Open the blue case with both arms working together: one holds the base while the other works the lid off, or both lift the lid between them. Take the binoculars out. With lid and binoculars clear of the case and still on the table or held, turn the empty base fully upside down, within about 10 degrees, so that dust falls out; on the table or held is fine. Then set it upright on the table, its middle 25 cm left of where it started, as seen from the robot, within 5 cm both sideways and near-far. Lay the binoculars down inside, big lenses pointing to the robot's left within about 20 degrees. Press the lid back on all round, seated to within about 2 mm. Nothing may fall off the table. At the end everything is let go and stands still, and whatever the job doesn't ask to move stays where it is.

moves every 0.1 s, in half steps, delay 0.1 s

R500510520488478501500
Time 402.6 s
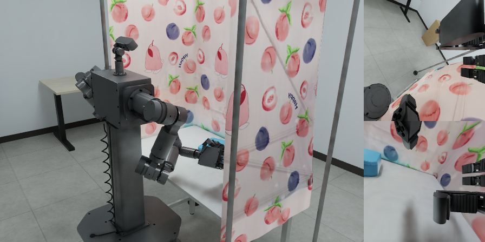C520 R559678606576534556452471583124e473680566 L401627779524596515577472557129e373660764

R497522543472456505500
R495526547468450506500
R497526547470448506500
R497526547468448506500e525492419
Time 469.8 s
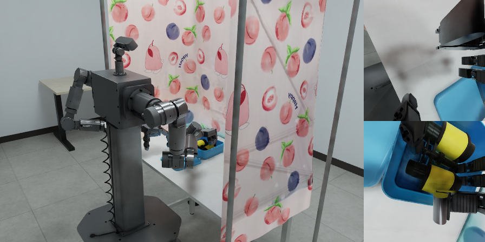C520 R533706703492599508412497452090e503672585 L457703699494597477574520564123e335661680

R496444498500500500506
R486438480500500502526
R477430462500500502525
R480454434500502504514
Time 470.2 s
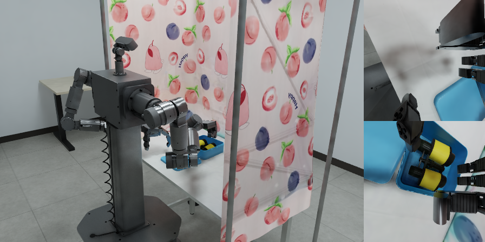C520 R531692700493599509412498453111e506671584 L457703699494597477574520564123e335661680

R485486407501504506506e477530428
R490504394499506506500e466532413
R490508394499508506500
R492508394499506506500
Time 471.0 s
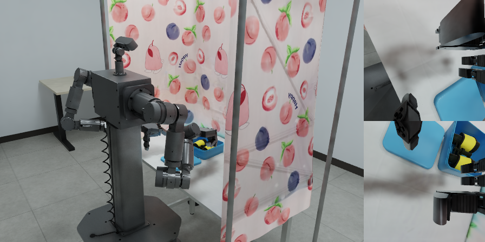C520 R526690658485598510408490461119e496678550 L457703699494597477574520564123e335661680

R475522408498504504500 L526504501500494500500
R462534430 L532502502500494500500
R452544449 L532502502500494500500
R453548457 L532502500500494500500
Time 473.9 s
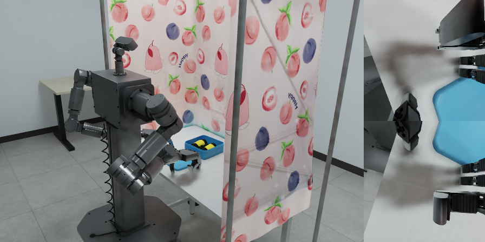C520 R501712636484598510407489464119e450665526 L463712692497597477570518569122e341662678

L498504498
L498504498
L498504496
L498504498
L498504498
L498506496
L498506498
R496502500 L500504496
R495502505 L501504492
R495502505 L503504490
R493502505 L505504489
R493504507 L505504489
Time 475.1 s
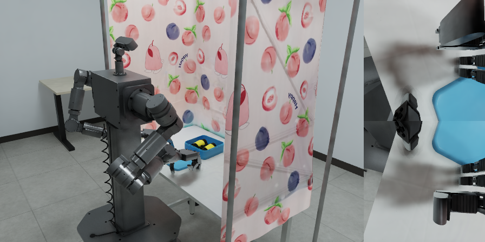C520 R501712637485598510407490465118e449665527 L463712692497598479570518570121e341662678

R493504507 L503506490
R493504507 L503508488
R493504507 L504508485
R491506507 L506508485
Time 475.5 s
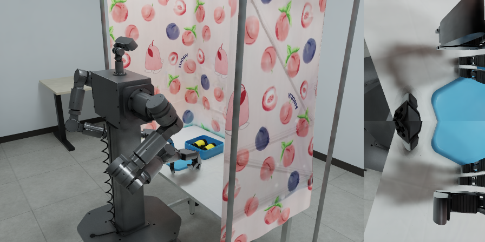C520 R502712637486599509407490465118e449666528 L464712691496598480569517570121e342662677

R500500500500500500500 L500500500500500500500
L500500500500500500500
R496500500 L489518489494502503500
R496498500 L492504503
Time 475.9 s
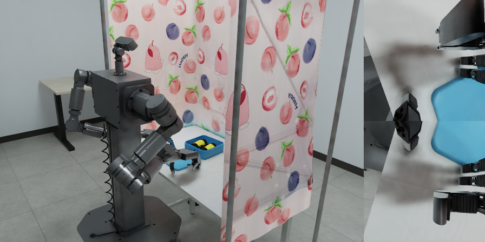C520 R502712637487599508407490465118e449666528 L464712691496598478569518570123e342662677

R503500492 L491502509
R510500483 L493502509
R500504496 L503506490500502502500
R487510512 L511510471500504502500
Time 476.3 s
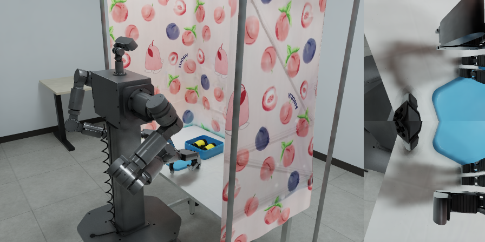C520 R501712636485598509407489464120e450665526 L463712691496597478570518569123e341662678

R491500509 L508498479
R494490503 L503490490
R500500500500500500500 L500500500500500500500
R500500500 L500500500500500500500
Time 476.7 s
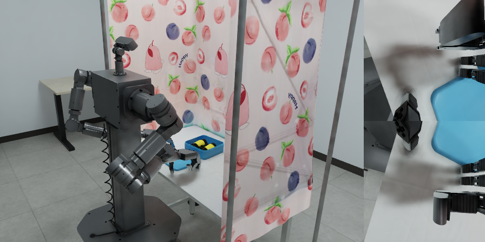C520 R501712637486599508407490465120e448665527 L464712691495598480570518569123e342662677

L499502490
L499500494
R493500507500500504500 L499502490496500500500
R487500512501500506500 L500504482
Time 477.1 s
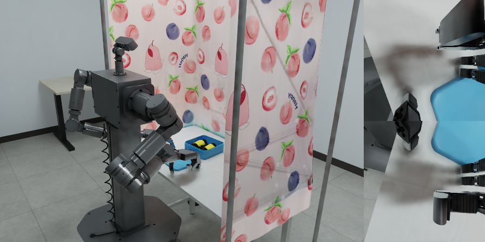C520 R501712637487599508407490465119e448665527 L464712690495598480570518569123e342662676

R491490509 L501494488
R495482505 L499484494
R496474502 L499476494
R496468502 L500470496
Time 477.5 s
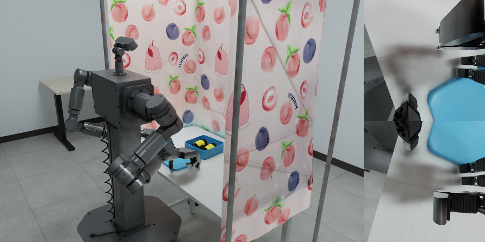C520 R500709637485599507407488466117e449666528 L463710689494598480570518569120e342660674

R496466504 L500468496
R496464502 L499466494
R496478502 L501480494
R496496502e490496503 L502496496
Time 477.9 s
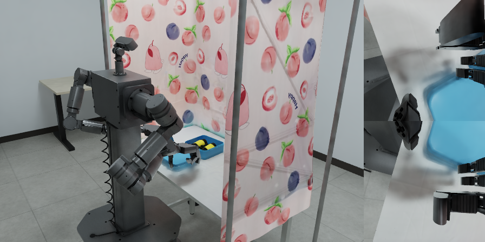C520 R500703637485599507407488466117e450666528 L463704689495598480570518569120e342656671

R496500502e490496503
R496498502
R498498502
R496498502 L500500496
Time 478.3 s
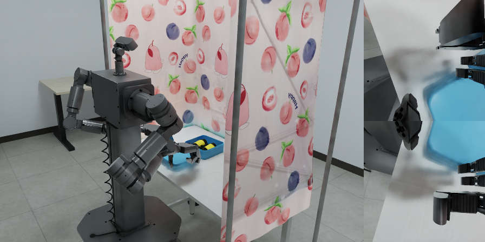C520 R500702637485599507407489466117e449666528 L463703689495598480570518569120e342656670

R496500502
R498500504
R498498504
R496498502
R496498502
hold
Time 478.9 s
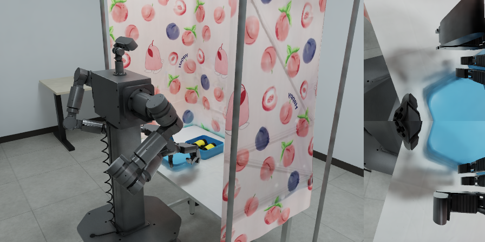C520 R500703637485599507407488466117e449666528 L463703689495598480570518569120e342656670

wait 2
R496494502 L502496496
R498490502 L502492498
R498482504 L502484498
R498474504e485498510 L502478498
R500466504e481496512 L504470498
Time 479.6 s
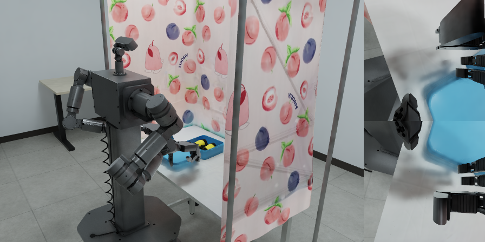C520 R500700638485599507407489466117e448666529 L463701689495598480570518569120e342654668

R499462506 L504464498
R507464511 L508466503
R514468516e405460580 L513472509
R523474525507502507500e462492569 L520482514
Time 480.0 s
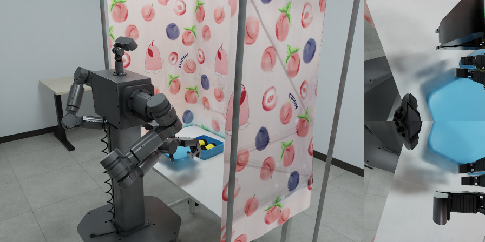C520 R501694638488599504407490464118e439664536 L465694690494598480570518569120e344651664

R526488531507502507500 L524490517496498500500
R528498529 L527494521
R528498529 L527498521
R528498529 L527500521
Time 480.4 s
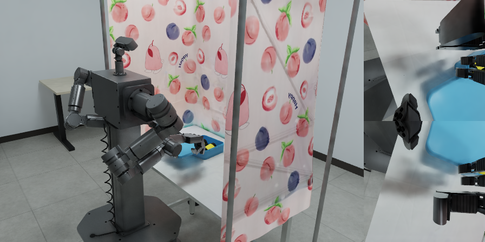C520 R507691644484599507407488465118e438666547 L469692695494597478569520570120e350650662

R528498529502498502500 L527498521500498500500
R528498529 L529498523
R528498529502496500500 L529500523
R528498529 L527500523498498498500
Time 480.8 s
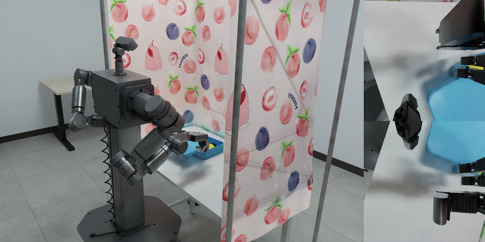C520 R513691650484598508408488464118e446672553 L475693700494597479568520570120e358652663

R527498527 L527498521
R527498527 L529498521
R530498529500498500500 L529498523500498500500
R530498529e565520519 L529498523
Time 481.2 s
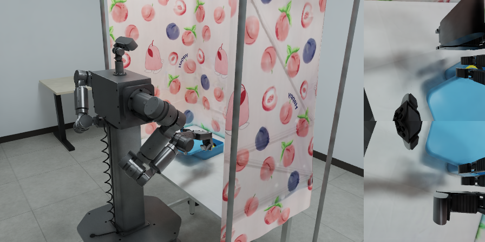C520 R520691656484598508408488462118e456676558 L481693705494597478567520571120e365653664

R530498529500498502500e566518514 L529498523498498498500
R529500527 L527498523
R528498529502498500500 L527498523500498500500
R527498527e562508511 L529500523
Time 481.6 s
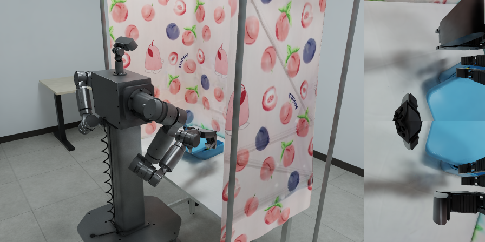C520 R526691662483598508409487461118e468679563 L486693711495597478566520572120e372654666

R530498529500498500500e570506510 L529500523498498500500
R531498527 L527498523
R529498527500496500500 L527498523500498498500e527514523
R529500527e563498509 L529498523e525516525
